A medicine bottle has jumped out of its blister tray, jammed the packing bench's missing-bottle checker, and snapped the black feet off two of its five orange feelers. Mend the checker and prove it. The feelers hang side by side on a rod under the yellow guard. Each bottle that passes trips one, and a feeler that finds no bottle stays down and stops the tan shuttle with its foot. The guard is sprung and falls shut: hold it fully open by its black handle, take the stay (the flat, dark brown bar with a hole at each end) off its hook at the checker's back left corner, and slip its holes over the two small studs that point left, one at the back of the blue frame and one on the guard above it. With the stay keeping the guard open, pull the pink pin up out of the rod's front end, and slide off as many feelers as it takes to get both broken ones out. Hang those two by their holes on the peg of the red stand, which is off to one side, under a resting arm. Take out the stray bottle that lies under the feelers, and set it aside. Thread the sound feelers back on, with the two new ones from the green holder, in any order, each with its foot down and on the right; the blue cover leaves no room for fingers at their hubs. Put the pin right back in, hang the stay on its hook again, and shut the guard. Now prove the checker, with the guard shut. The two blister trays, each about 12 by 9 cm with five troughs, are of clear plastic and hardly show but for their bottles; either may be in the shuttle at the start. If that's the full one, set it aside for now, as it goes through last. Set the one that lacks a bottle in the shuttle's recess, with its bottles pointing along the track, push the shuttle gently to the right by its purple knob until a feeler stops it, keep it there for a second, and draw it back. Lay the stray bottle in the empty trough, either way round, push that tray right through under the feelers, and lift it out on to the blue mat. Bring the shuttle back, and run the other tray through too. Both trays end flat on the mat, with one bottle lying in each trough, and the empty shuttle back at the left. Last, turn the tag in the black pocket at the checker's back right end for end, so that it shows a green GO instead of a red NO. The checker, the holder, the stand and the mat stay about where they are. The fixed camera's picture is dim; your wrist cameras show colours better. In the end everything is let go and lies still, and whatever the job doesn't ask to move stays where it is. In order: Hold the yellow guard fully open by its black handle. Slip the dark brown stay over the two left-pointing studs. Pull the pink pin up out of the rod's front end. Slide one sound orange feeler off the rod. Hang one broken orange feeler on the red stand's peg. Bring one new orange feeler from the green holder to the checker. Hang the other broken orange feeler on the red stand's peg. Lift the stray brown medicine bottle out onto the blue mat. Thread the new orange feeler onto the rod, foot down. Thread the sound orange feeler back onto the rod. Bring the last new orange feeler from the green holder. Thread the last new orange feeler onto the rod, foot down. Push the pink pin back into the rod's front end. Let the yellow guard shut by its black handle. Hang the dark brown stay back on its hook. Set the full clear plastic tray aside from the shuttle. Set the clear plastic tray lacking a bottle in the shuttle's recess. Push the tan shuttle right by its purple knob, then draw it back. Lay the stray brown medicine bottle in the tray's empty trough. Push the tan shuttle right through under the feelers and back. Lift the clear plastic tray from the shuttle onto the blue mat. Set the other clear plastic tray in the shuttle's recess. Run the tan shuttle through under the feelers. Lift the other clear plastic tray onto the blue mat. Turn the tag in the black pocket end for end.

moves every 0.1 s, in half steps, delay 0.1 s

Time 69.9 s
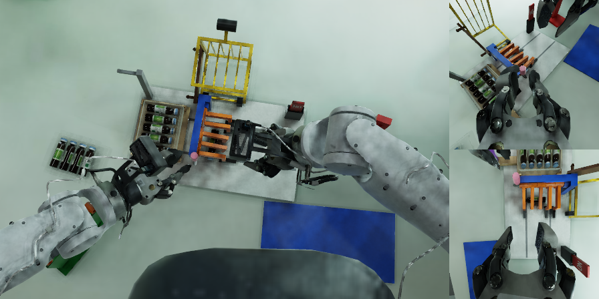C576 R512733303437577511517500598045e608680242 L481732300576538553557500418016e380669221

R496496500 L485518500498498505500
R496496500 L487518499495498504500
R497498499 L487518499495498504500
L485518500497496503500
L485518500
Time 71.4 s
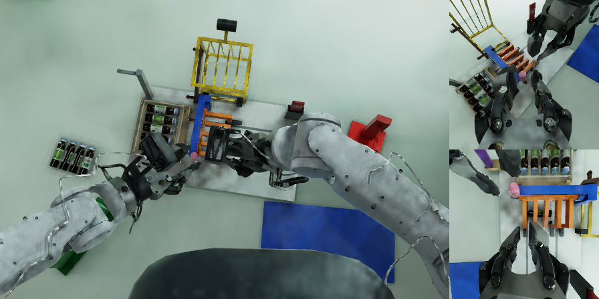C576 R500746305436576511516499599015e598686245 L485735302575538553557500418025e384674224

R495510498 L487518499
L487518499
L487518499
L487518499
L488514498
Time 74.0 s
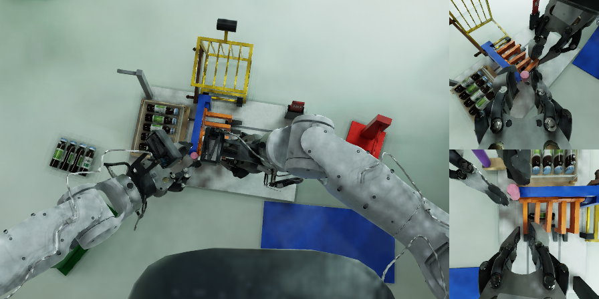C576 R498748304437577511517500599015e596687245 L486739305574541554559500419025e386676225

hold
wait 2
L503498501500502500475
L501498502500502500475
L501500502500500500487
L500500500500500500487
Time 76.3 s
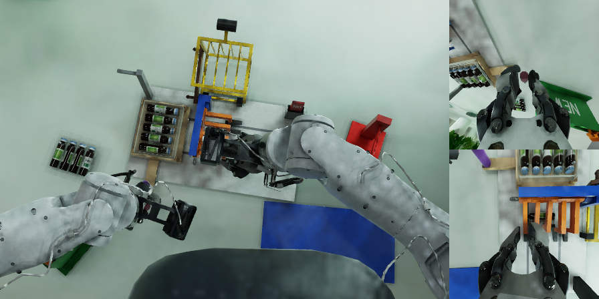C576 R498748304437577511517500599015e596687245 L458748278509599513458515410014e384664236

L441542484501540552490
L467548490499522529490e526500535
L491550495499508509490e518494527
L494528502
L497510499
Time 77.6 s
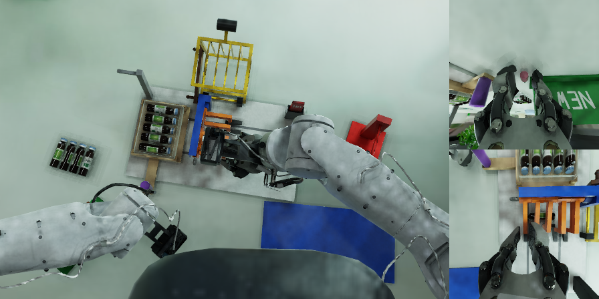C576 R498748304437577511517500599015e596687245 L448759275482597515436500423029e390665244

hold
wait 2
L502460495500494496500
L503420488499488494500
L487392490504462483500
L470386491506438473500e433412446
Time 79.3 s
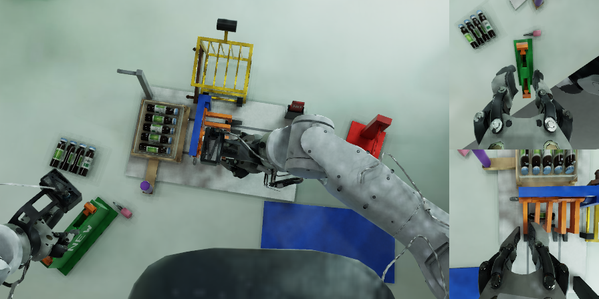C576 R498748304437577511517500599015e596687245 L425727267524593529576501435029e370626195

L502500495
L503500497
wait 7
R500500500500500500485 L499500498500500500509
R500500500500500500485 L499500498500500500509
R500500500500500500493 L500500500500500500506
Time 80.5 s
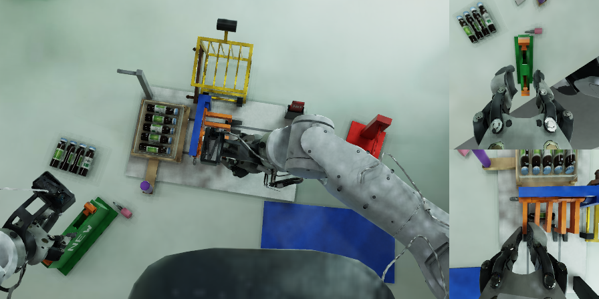C576 R498748304437577511517500599007e596687245 L424728266524593529578500437034e371625193

R500500500500500500493
R500500500500500500493
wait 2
R499496498499498494493 L472502464513500490500
R498494496497494488493 L443504429524500481500
R496494486499494492493 L419512398522496480500
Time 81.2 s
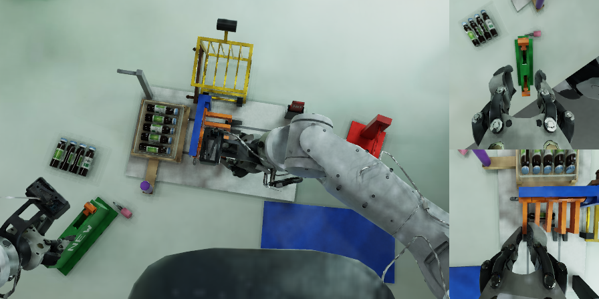C576 R498748304440579509515500599007e595687246 L420727260532587539576501435038e373620187

R496498480 L421512397523494477500
R497500484 L447512433510494489500
R499500492 L476510469
L499500498
hold
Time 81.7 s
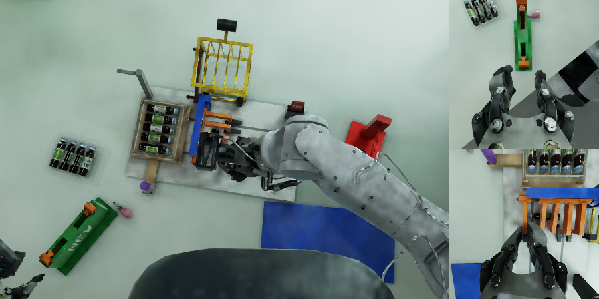C576 R498748302440580508514500599007e596687246 L410728247539579548578500437038e379611177

hold
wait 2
R498498479 L502512506
R493498457 L506524513
R504494444498500496493 L512528517
R519488444498500490493 L512528517
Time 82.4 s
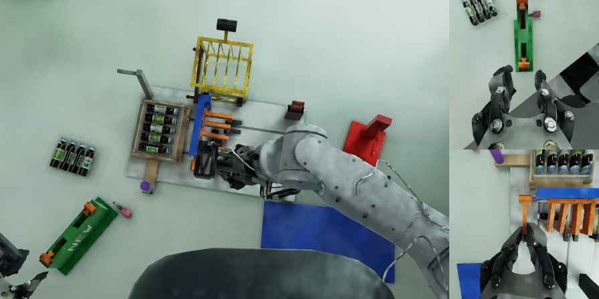C576 R497747296441580509514500599007e597687244 L411731249538579548578500437038e377613179

R558474464495502474493 L512528517
R591462483495502463493 L512528519
R603474501498502460493 L509516511
R604496503498502460493 L503504503
R584518499497502467493
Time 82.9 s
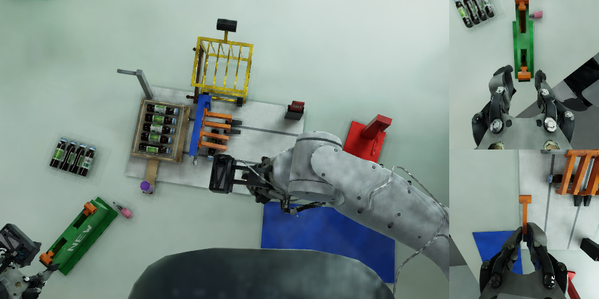C576 R519743288469595505516500599007e604681244 L414737252539579548578500437038e374618184

R565528498496502476493
R537532499498502486493e507480510
R515532504e505482511
R507518506
R504506505
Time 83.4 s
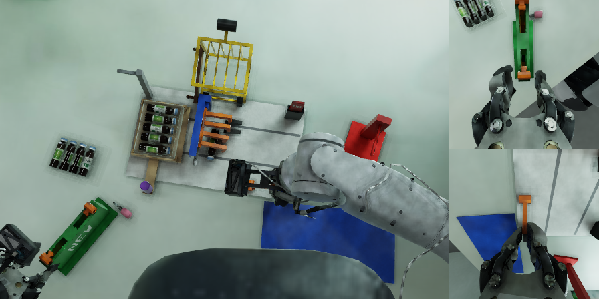C576 R527749288480598504516500599007e606678246 L414737252538579548578500437038e374618184

hold
R503500503
hold
hold
hold
R502502504
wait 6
R502500499500500500514
R502500499500500500508
R500500500500500500505
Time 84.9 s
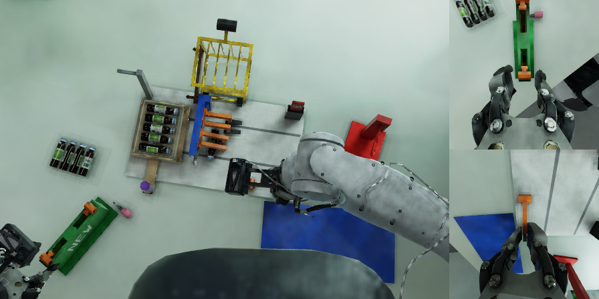C576 R527750288480598504517500599012e606678246 L413737252538579548578500437038e374618184

hold
hold
hold
R504464498499498503500
R509430501500498504500
R475450537507500525500
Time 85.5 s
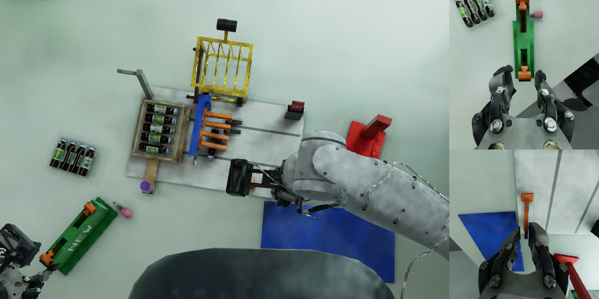C576 R528744288479598502516501599015e606678246 L413737252538579548578500437038e374618184

R437492562511500545500e505500496
R430516565509502551500e493516494
R433520562506502550500
R429520563505502552500
R427520564506500550500
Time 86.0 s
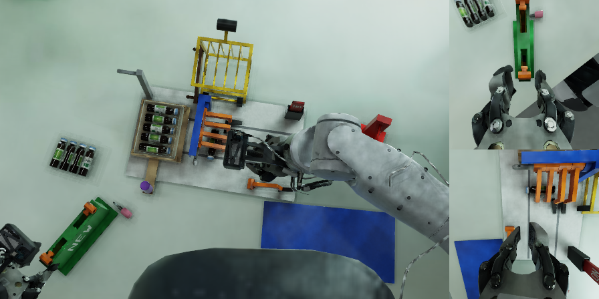C576 R511744303442581510516499599015e606679245 L413737252538579548578500437038e374618184

R459514537503500527500
R491508508499502507500
hold
hold
hold
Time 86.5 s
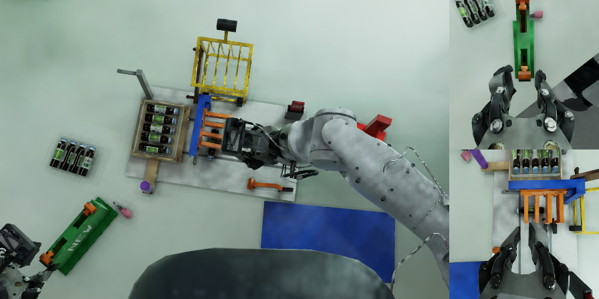C576 R504746309429569512517500599015e600684246 L413737252538579548578500437038e374618184

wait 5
R488508503
R477520503
R470526502
R470528502
R484518503
R493508499
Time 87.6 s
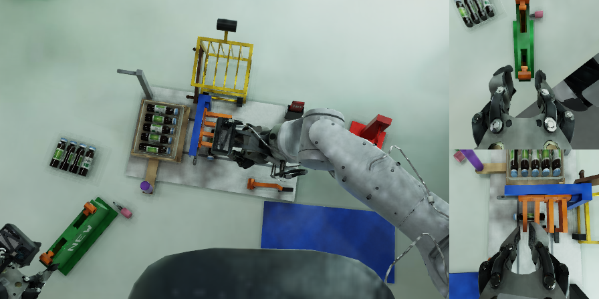C576 R499750310429569512516500599015e597685247 L413737252538579548578500437038e374618184

hold
hold
hold
R500502500500500500485 L500500500502500499471
R500502500500500500485 L500500500502500499471
R500500500500500500493 L500502500500500500482
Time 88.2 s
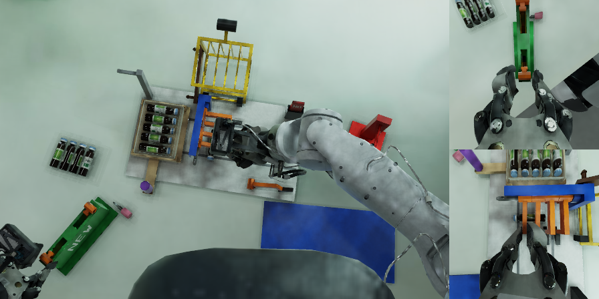C576 R499751310429569512516500599007e596686247 L414737252539579548578500437025e374618184

R500500500500500500493 L500502500500500500488
R500500500500500500493 L500502500501500502488
R500500500 L500502500501500502488
R497500488500498500493 L500490500
R496500476500494500493 L499478498
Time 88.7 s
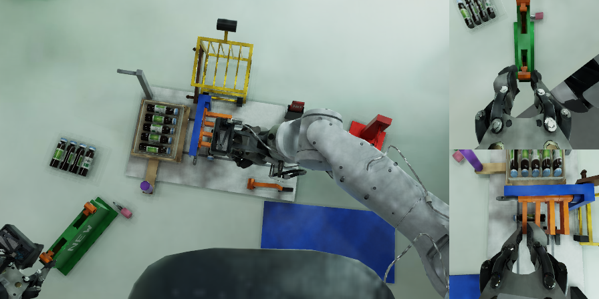C576 R499751310429569512516500599007e596686247 L413736252538578549578501438022e375617183

R498500479 L500456500
R499500492 L500442500
L501434502
L501434502
L501434502
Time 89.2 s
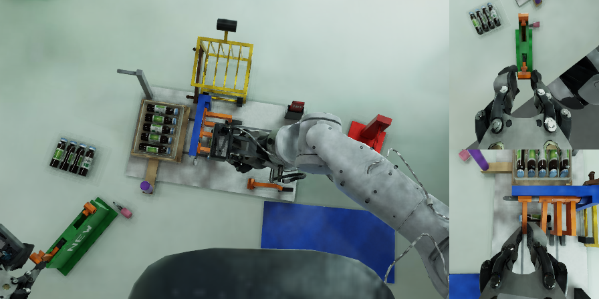C576 R498751307428569510514500599007e597686246 L413724252538579549578500438022e380610175

L501434502
L501434502
L501434502e542456476
L528470525477472486490e498482520
L555506546452444469490
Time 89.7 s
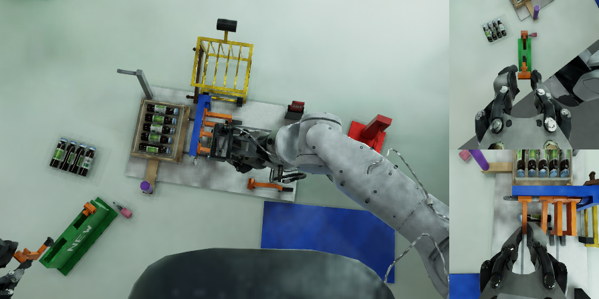C576 R498751307428569510514500599007e597686246 L414708254537580548584494446022e386604171

L580520555441436460490
L584522559439432459490e424574596
L589522560438430457490e429590603
L587520561441432458490e443598605
L577516563447438462490
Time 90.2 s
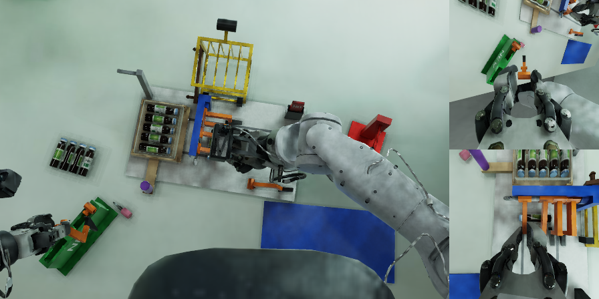C576 R498751307428569510514500599007e597686246 L430713267541586530588454511022e374616188

L571516563449438463490
L570516566449434463490
L569518564447434464490
L568520562447436464490
L568520562447436464490
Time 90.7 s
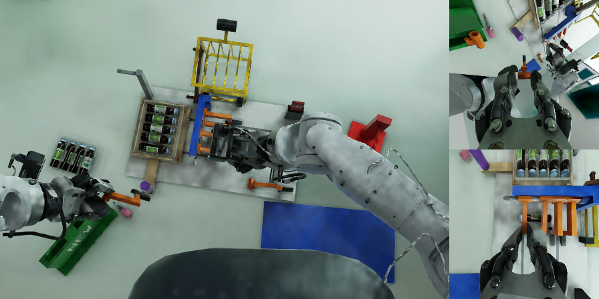C576 R498751307428569510514500599007e597686246 L449718282557580518540454579022e370636210

L539514535470464480490
L511506510494492496490
hold
hold
hold
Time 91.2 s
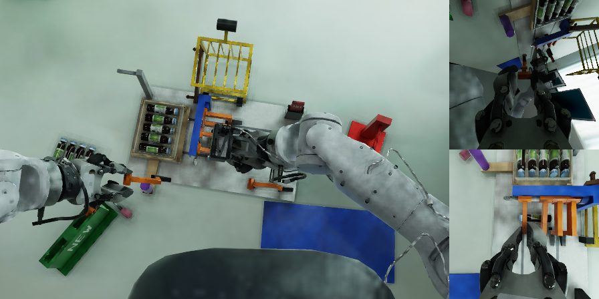C576 R498751307428569510514500599007e597686246 L456720288562576517516466593022e371643218

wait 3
R496500476
R491500449
R489502435
R489502435
R520486441499502503493
R551472447499506503493
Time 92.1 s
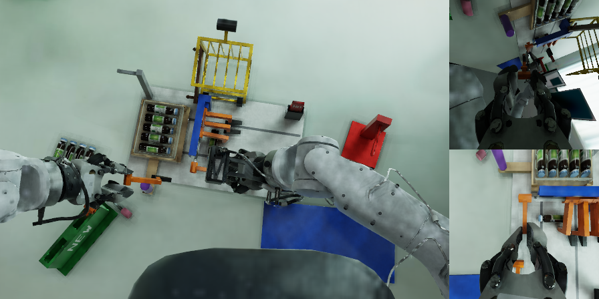C576 R497750293428568510514500599007e605684239 L456720288562576517516466593022e371643218

R594458470500510504493
R611446480499510507493
R623444493498512505493
R620446490498512505493
R622456491501512506493e560426426
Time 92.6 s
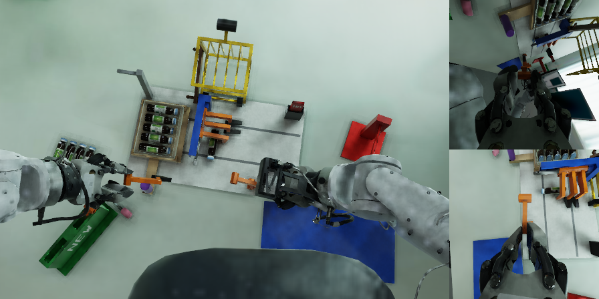C576 R521738287425565514521503598007e622673226 L456720288562576517516466593022e371643218

R625468487500510504493e550424428
R625484487498512505493
R623494488498512505493
R625508487497512503493
R624514490497512503493
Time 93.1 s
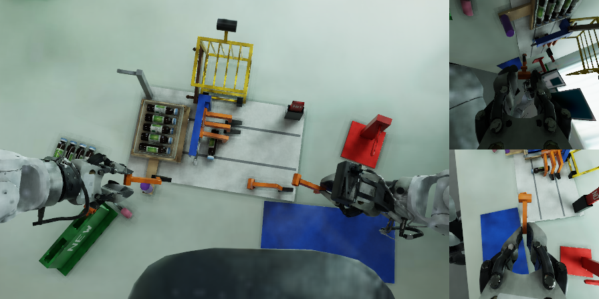C576 R553731284422559521530505595007e633654210 L456720288562576517516466593022e371643218

R623518488497512503493
R625520487497512503493
R603520512496510502493
R580516540498508501493
R539504535
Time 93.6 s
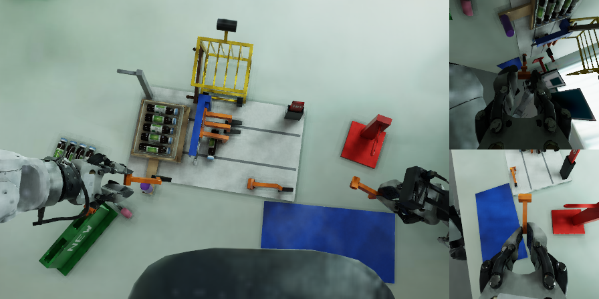C576 R578735283422557525536509593007e634647206 L456720288562576517516466593022e371643218

R515500520
R501500506
R500498504
R502498504
R502498504
R502498504
R502498504
R502498504
R502498504
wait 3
R507502510
R510502518501498502493
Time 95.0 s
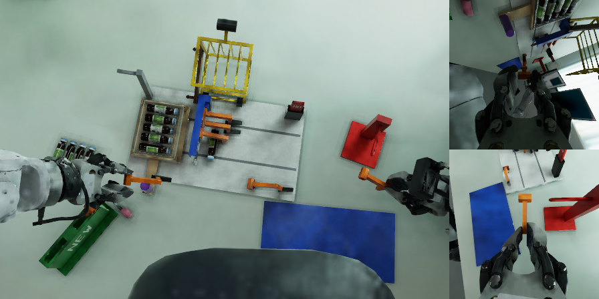C576 R582736287422557527538508592007e633651208 L456720288562576517516466593022e371643218

R509502522
R508504525503498503493
R508504523
R509504522502498504493
R508502523
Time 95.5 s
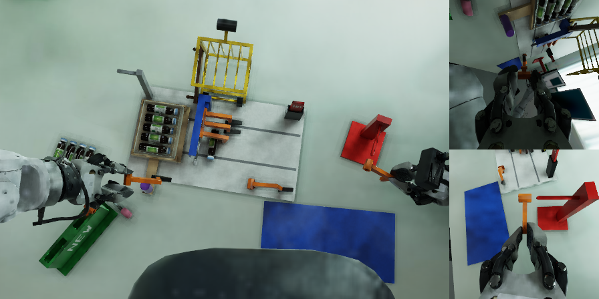C576 R584737292421555526536508593007e632655211 L456720288562576517516466593022e371643218

R508502523
R505500522
R507502521
R504502514
R500502504
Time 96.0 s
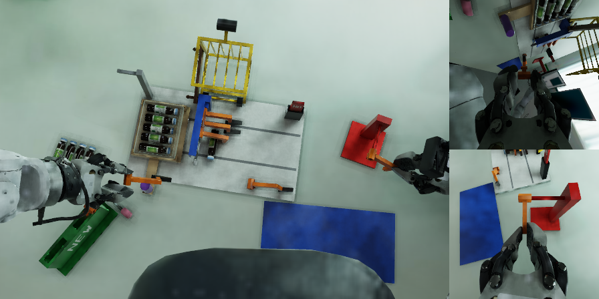C576 R586737297420554526536507593007e631659214 L456720288562576517516466593022e371643218

hold
R497502497
R498502496
hold
hold
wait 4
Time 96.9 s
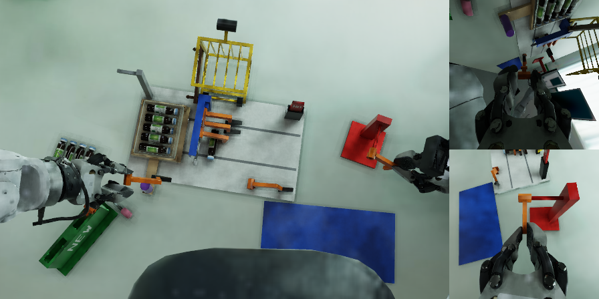C576 R586737297420554526535507593007e631658216 L456720288562576517516466593022e371643218

hold
R506500519
R514502538
R521500550
R522500551
R514498533
R506498513
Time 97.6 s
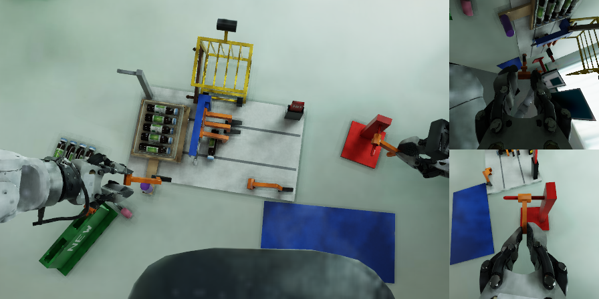C576 R589738305420554526535508593007e629657226 L456720288562576517516466593022e371643218

hold
hold
hold
R501500502500500500515
R501500502500500500515
R501500502500500500512
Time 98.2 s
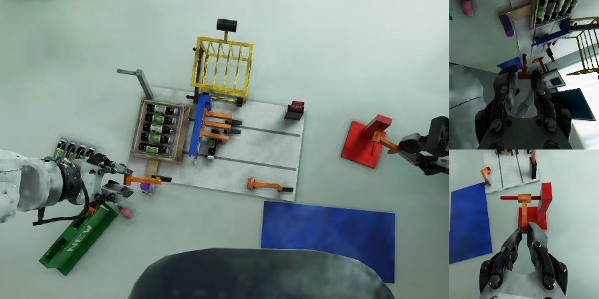C576 R590737306420554526535508593013e628656227 L456720288562576517516466593022e371643218

hold
hold
hold
hold
R528478490
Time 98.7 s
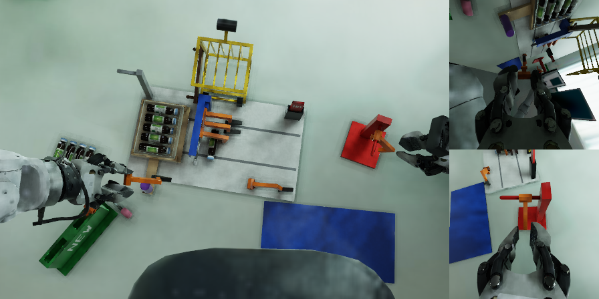C576 R590737306420554525535508593021e628655227 L456720288562576517516466593022e371643218

R557458482
R517438493502498495500
R450428504503496492500
R396426512503492497500
R392438512502492495500
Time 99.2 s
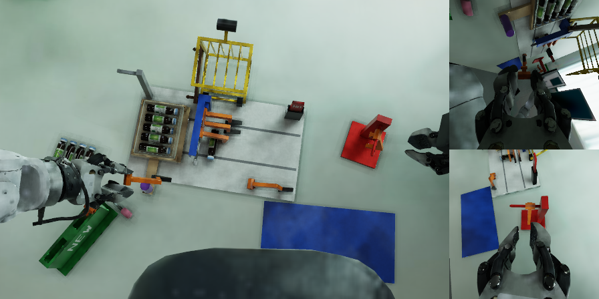C576 R588726305421556524534507594021e631646225 L456720288562576517516466593022e371643218

R387466511502490495500
R386486512504490494500
R388514507501490493500
R389526506500492496500
R395540504499492494500
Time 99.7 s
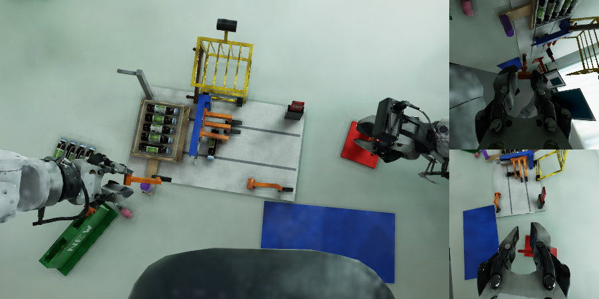C576 R561722309423561521529503596021e629644230 L456720288562576517516466593022e371643218

R397544503499490494500
R395544504498490494500
R396546506498492494500
R398546507499492494500
R399546504499492494500
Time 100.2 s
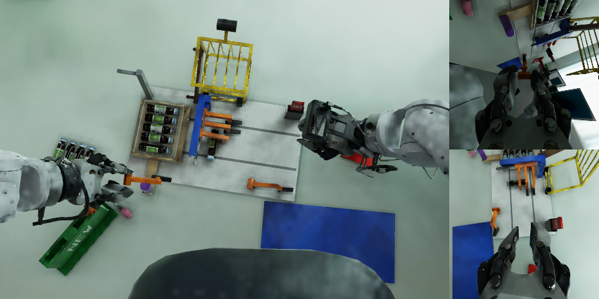C576 R536733312426565517523502597021e619648246 L456720288562576517516466593022e371643218

R398544507500492496500
R398544507500492496500
R399546509499494494500
R398546507499494494500
R438526503500496496500
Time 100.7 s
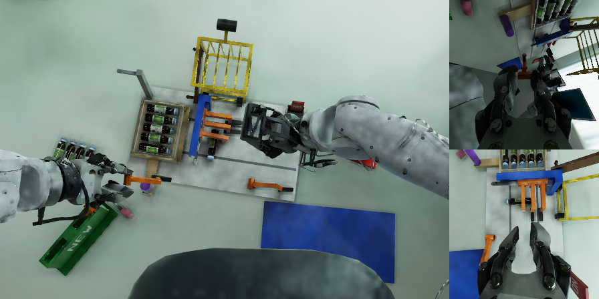C576 R510744315428569513518500598021e604655260 L456720288562576517516466593022e371643218

R480510498
R503502503
hold
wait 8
R489510500500498500494
R479522502498500501494
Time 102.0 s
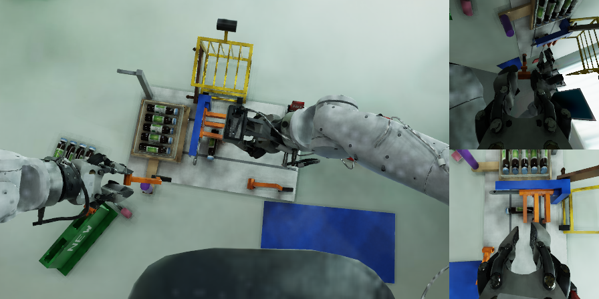C576 R505746315429570512517500599020e598657263 L456720288562576517516466593022e371643218

R470526502
R468526503
R479514502
R491504499
hold
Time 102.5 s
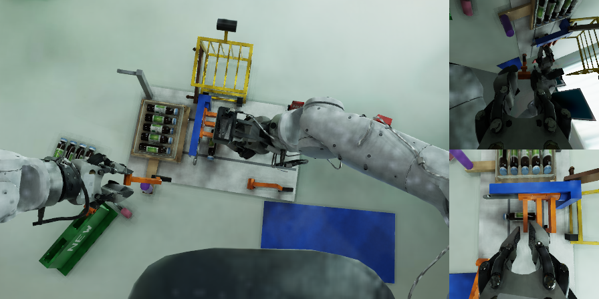C576 R500751316429570511517501599015e593661265 L456720288562576517516466593022e371643218

hold
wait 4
R497500499500498500484
R497500499500498500484
R497500499500500500493
R499500498500500500493
